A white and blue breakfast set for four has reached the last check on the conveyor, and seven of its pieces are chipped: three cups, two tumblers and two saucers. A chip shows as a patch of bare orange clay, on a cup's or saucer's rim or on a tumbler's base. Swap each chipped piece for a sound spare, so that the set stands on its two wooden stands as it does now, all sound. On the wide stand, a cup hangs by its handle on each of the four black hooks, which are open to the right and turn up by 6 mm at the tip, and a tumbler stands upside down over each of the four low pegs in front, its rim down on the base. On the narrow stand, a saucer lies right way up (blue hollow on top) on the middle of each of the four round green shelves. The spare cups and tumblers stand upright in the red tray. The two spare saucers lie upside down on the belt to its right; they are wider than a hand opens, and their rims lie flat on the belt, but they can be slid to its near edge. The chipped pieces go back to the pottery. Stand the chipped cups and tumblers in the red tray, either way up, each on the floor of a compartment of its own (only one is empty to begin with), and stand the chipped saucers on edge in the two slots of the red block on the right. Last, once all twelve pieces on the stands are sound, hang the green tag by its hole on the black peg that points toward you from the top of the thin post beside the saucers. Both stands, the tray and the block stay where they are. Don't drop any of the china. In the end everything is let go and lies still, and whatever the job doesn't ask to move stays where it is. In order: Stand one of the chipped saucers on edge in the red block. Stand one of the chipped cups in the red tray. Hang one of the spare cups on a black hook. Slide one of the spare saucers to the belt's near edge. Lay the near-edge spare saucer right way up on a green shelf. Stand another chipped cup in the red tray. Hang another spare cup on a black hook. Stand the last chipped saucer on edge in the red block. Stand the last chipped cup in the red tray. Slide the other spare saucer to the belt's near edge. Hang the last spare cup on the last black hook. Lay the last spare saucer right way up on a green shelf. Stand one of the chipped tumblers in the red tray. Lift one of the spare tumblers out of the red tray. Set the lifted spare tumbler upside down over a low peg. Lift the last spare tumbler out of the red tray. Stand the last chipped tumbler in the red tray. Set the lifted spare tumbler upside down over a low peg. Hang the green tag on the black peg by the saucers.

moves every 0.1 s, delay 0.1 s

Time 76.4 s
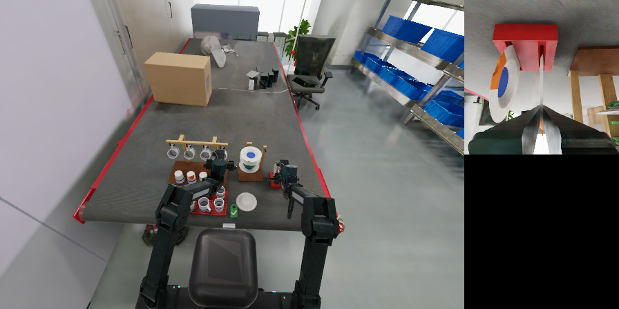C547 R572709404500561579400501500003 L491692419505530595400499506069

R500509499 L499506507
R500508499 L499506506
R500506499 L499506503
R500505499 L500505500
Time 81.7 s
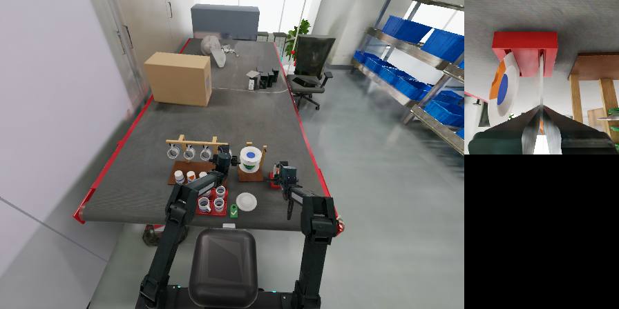C547 R572712404500562579400501500003 L498694429509533594400500509056

hold
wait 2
L500499492
L501499484
L499499474
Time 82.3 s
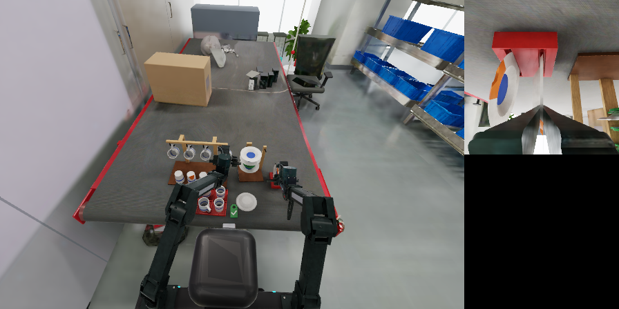C547 R572712404500562579400501500003 L499695427509533594401500510056

L496496469500500500490
R500500500500500500520 L485498474494500501490
R500500500500500500520 L476500480489501502490
R501500500500500500514 L469506481483502503490
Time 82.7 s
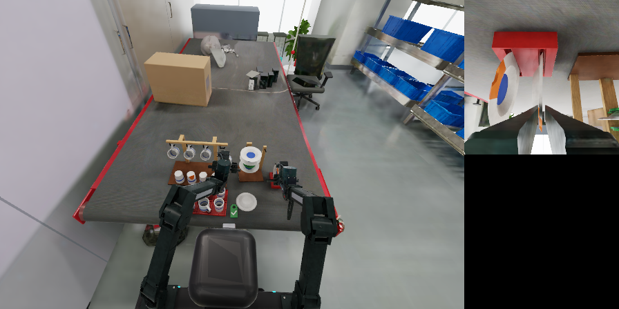C547 R572712404500562579400501500020 L496694417512538592401499513056

L464511480479503504490
R500495494 L465514477477503504490
R500490487 L466514476476504505490
R497487483499499500508 L466513476477505505490
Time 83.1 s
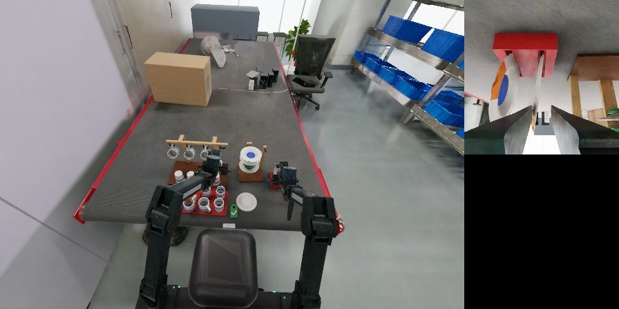C547 R572711402500562579400501500022 L482698410511561578401497516056

R493487482499497500508 L467511475477505505490
R480500485496494499500 L469511475478505505490
R468509489494490499500 L470511476479504505490
R469512491494491499500 L477509480484503503490
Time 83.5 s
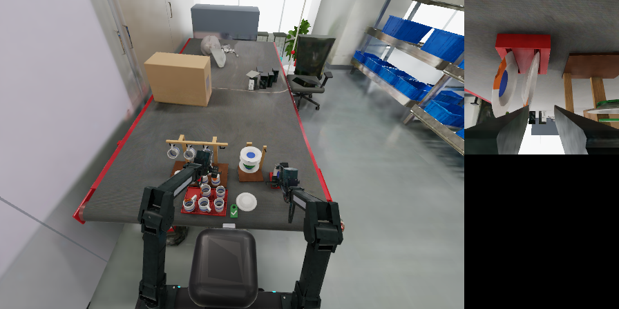C547 R566708397497564577400502494030 L471701404511579560403497522056

R469512492494490499500 L480509482485503503490
R468513492494490499500 L481510481484503503490
R463514491493489499500 L479510480484503503490
R472509494495492499500 L483509484488502502490
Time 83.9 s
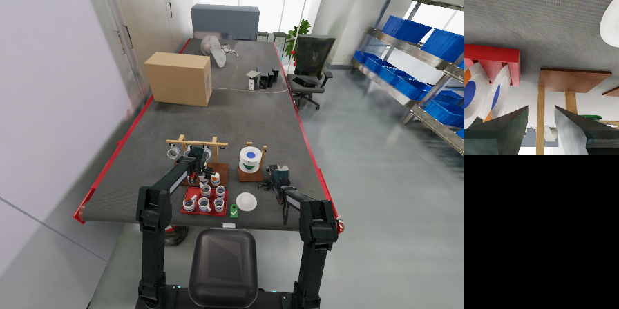C547 R556713395490569572401502484030 L465702400510587548403497526056

R473508494496492499500 L484509484488502502490
R470510493495491499500 L483508483486503502490
R463513491494489499500 L480508481484503503490
R472509493495491500500 L484508483487502502490
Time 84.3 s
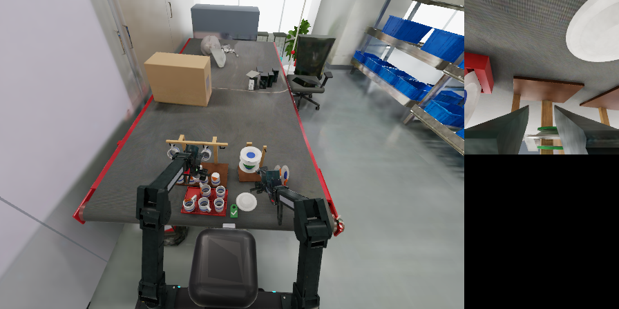C547 R545717393483573566404502473030 L459704396509593536404498529056

R473509493495492499500 L487510483489502502490
R471510493494491499500 L488511484489502501490
R466512491494490498500 L487511485489502501490
R474510492495492499500 L489509487491501501490
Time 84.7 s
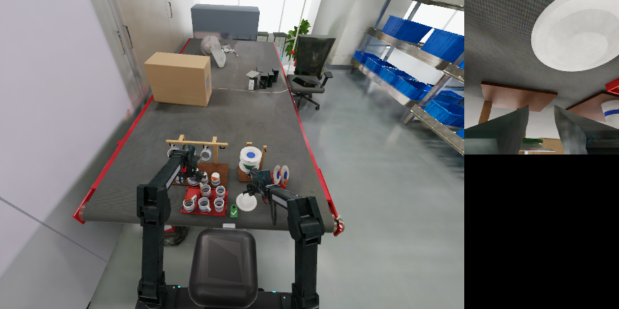C547 R531721390476578558408501460030 L453707393507597524405499532056

R481510494496494499500 L493513489493500501490
R486510496497495500500 L496517491495500500490
R485510496497495500500 L497519491495500500490
R486508496497495500500 L496517493496500500490
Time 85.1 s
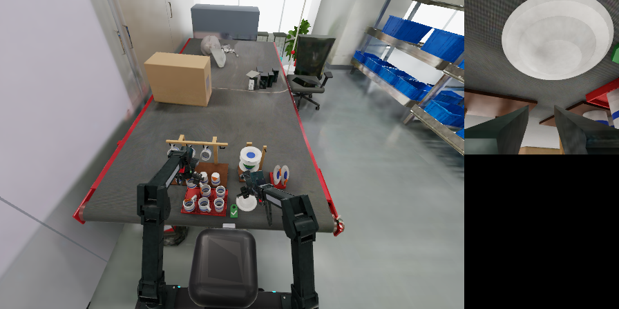C547 R527724389474580554410501455030 L452711391506598520405499532056

R488506497498496500500 L497513494496500500490
R493504497498497500500 L497509494497500500490
R496505498 L498508493
R497506499 L498509494
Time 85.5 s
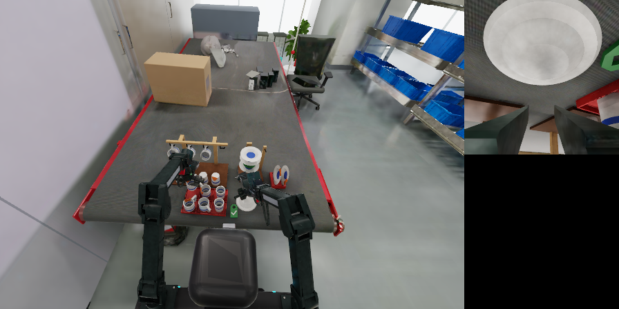C547 R523726388472581552412500452030 L451715391506598519405500532056

R497508499 L498509494
R497508499 L499509494
R498506499 L499509494497500500490
R498504498 L498507494497500500490
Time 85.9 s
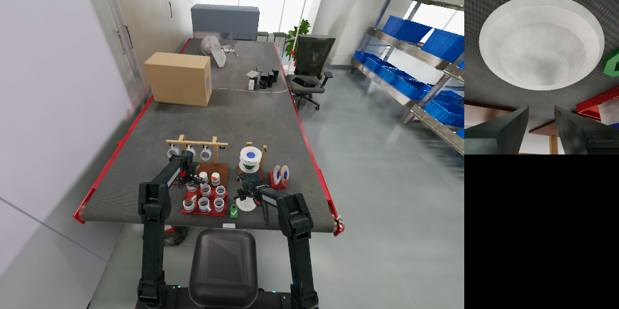C547 R523729388472581551412500452030 L451718391506598519405499532056

R498502498 L498504494497500500490
R498502498 L498503493
R499502498 L498503493497500500490
R499502498 L498503493497499500490
R499501499 L498502493497499500490
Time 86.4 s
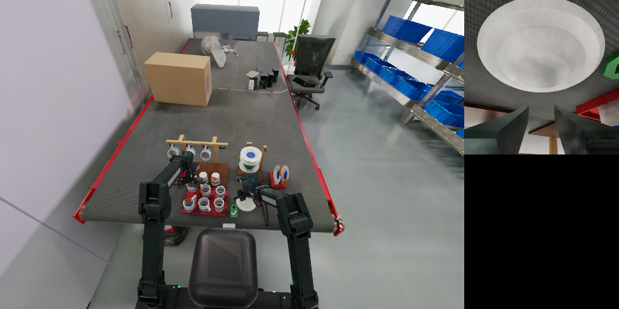C547 R523729388472581551412500452030 L451718391506598519406499533056

L499502494
L499501496
L500500498
hold
